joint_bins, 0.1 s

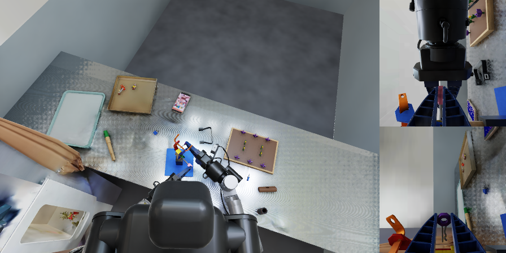R joints 4 -15 10 -108 -101 34 -89, 415 -37 165, 72 70 0, 1 -1 -100, 19. L joints 17 26 -41 -126 -87 -3 92, 292 -48 168, 70 -72 -1, -1 0 -100, 7. Camera 30 -36 1193, 43 -1 -90, 1 -100 2

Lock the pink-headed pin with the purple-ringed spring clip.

128 128 128 128 128 128 128 0 133 122 137 129 139 114 142 0
